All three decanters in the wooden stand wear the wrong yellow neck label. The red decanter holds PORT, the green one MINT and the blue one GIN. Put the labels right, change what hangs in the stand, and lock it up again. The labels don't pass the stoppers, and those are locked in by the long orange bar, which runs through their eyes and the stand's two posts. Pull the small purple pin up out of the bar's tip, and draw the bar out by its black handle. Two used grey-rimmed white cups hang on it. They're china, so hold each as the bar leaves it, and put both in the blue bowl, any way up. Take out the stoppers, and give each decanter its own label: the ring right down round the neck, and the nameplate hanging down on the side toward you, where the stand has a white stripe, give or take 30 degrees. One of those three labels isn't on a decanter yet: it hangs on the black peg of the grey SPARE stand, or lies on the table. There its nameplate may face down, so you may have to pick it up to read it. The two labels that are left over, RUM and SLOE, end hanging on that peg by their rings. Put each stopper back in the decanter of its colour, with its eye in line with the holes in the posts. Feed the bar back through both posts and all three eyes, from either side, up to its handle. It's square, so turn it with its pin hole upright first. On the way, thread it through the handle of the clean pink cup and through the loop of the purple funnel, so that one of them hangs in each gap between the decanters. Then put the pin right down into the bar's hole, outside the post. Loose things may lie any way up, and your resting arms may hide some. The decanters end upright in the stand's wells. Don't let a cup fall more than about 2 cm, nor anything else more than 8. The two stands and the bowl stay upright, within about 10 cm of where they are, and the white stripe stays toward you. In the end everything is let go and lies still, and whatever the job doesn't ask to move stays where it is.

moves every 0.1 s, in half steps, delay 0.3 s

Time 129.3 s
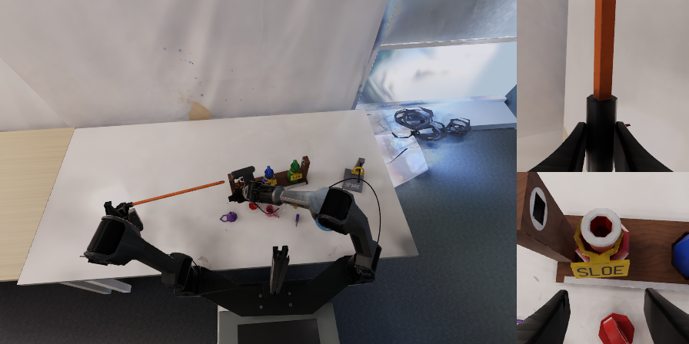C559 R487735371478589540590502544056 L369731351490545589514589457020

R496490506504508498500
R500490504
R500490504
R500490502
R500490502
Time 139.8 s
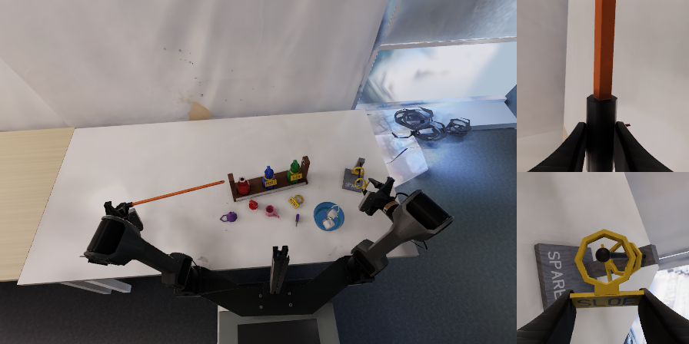C559 R601728373478549584522418554047 L369731351490545589514589457020

R490500499501498508500
R492500499502498506500
R496500500
hold
hold
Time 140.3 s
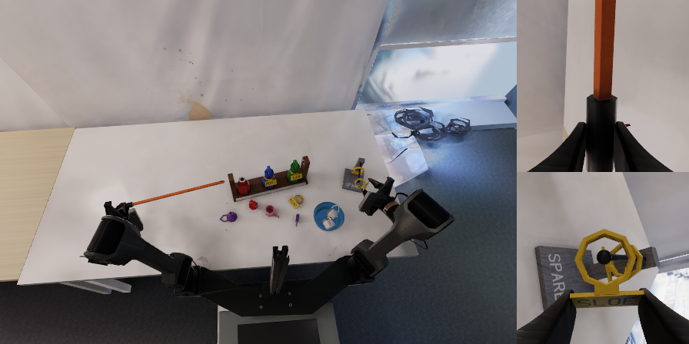C559 R600729373476548584522418553047 L369731351490545589514589457020

hold
hold
R502504506
R501510514
R502512520
R504512524
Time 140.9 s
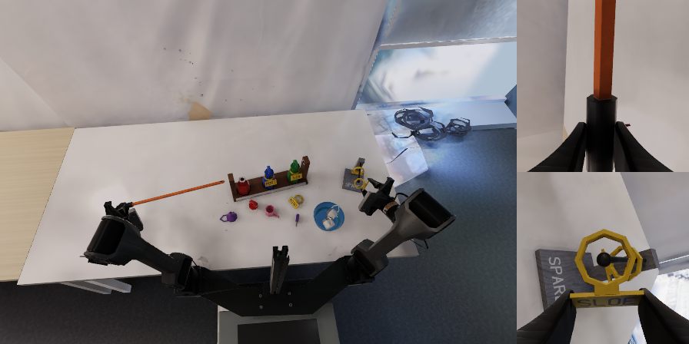C559 R600729373475548584524419553047 L369731351490545589514589457020

R508508527
R510506529
R510504523
R511502519
R509502519
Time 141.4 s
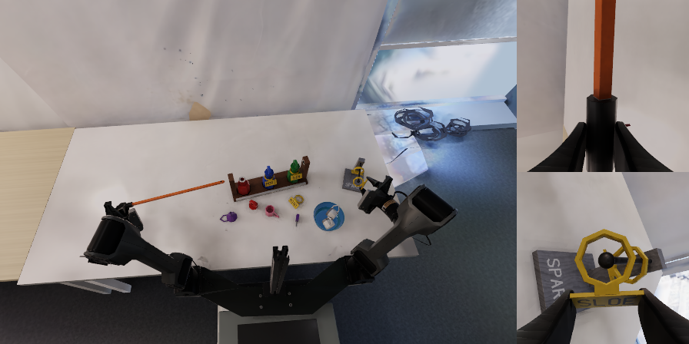C559 R600731377474547584525419553047 L369731351490545589514589457020

R507504515
R509504515
R509504517
R509504517
R507508511
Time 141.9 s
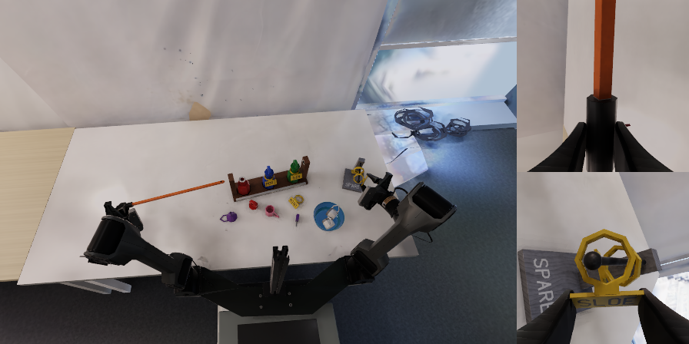C559 R601731380474547584524418553047 L369731351490545589514589457020

R506512506
R504510502
R504506502
R504504502500502498515
R504504502500502498515
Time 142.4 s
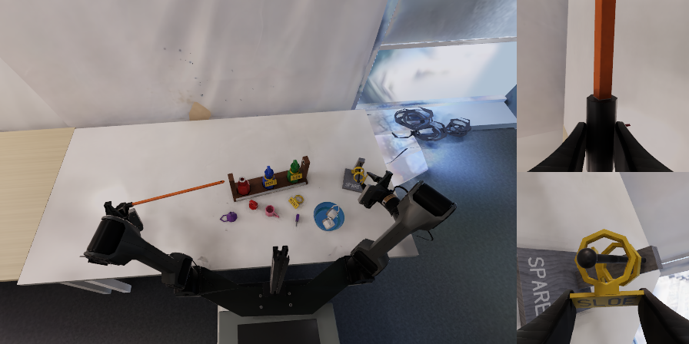C559 R602732382474547584525419553047 L369731351490545589514589457020

R504502502500502498509
hold
hold
hold
hold
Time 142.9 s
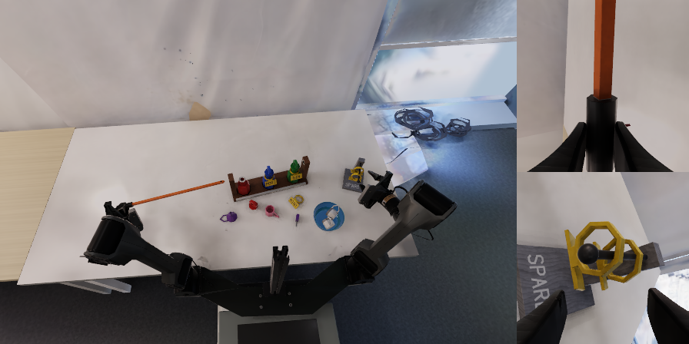C559 R603732382475547585525419553061 L369731351490545589514589457020

hold
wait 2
R503496488
R506492478
R506486468
R505486462
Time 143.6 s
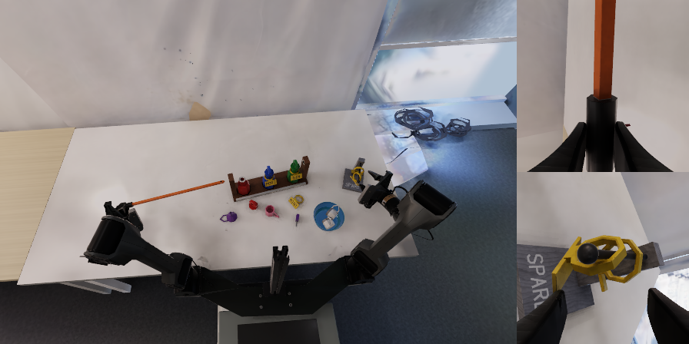C559 R603732382475547585525419553061 L369731351490545589514589457020

R491482463496500504500
R477480466495504508500
R448478476489510515500
R429482485483518519500
R436488493483516517500
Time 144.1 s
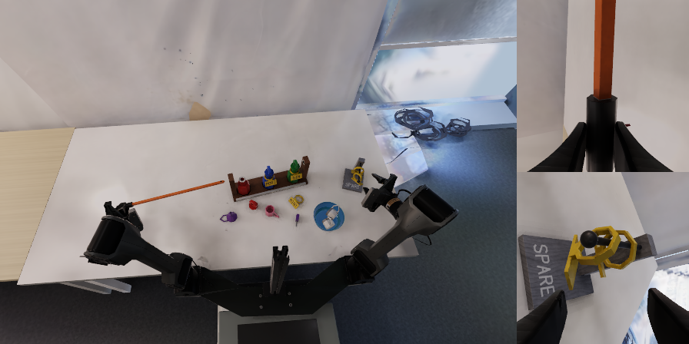C559 R604729377476548585524419553061 L369731351490545589514589457020

R438492501483518519500
R433492507480520521500
R429492509480520521500
R427494508478520524495
R425494510476520524495
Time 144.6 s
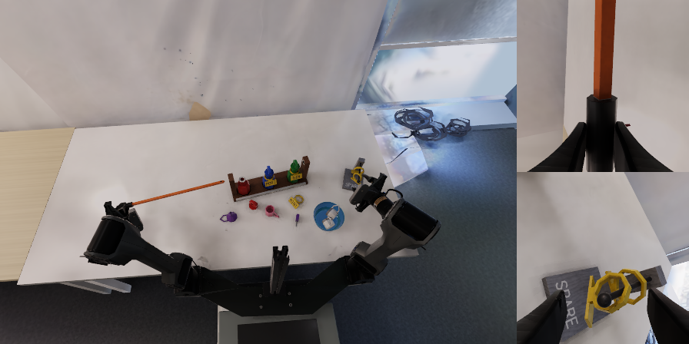C559 R591726376479554581535427558061 L369731351490545589514589457020

R433494511478518522491
R435486515478520520491
R431482517476520520491
R433482515478518520491
R431480515479520518493
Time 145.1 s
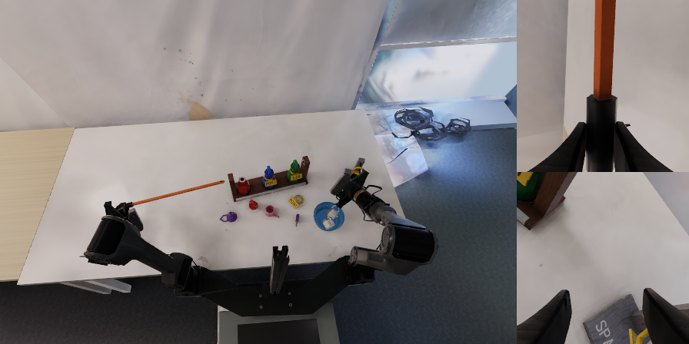C559 R575725378479564573549442565052 L369731351490545589514589457020

R427480514479520516500
R425480512477520514500
R423482512479524514500
R423482510479526512500
R423480512481526511500
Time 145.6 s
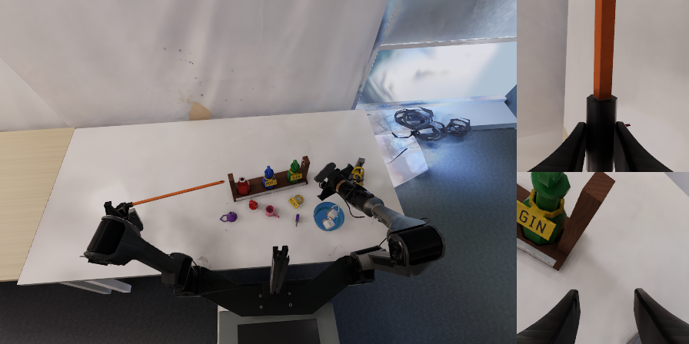C559 R560722381479573565562458566041 L369731351490545589514589457020

R421480512481526511500
R419482510481526513500
R421484508481528513500
R419486504481526513500
R417488504479526512500
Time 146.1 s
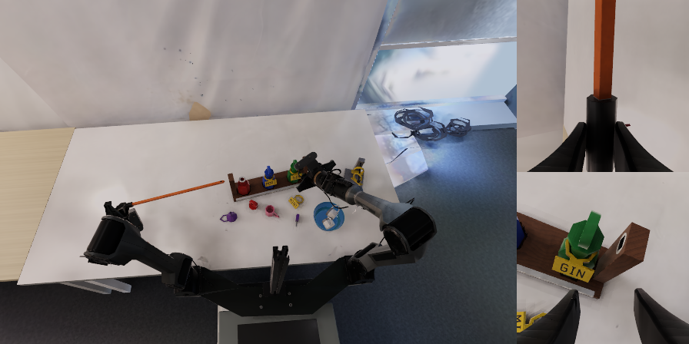C559 R543719384482580557575473561041 L369731351490545589514589457020

R424490502479524512500
R425494504479522512500
R433496505481520511500
R439498505483518509500
R452498504485516507500
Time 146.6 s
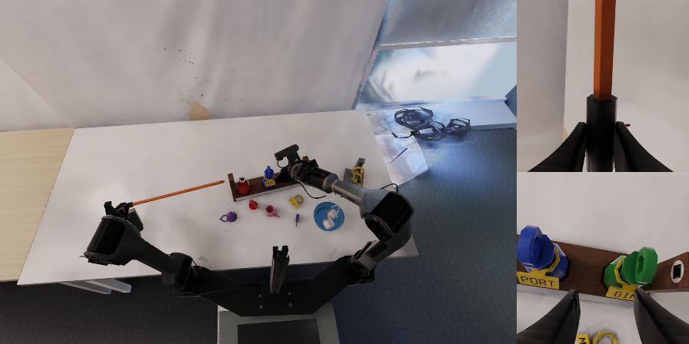C559 R526717385484586549586487550041 L369731351490545589514589457020

R470498502490512505500
R476498504492508503500
R478498504494508502500
R477498506494508502500
R480498504496506502500
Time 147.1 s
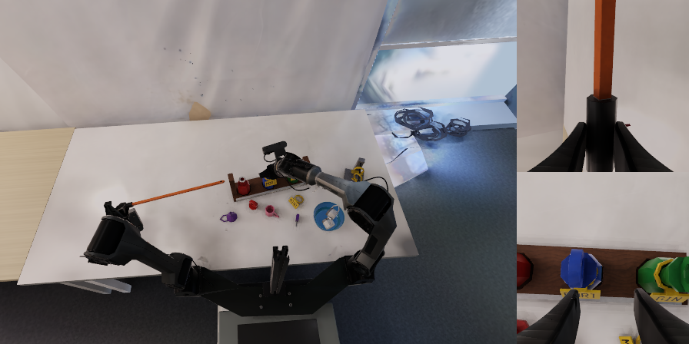C559 R516718385484590541591497542041 L369731351490545589514589457020

R482498505496506504500
R482496505496506504500
R481496507496506502500
R486496505496506502500
R494496504
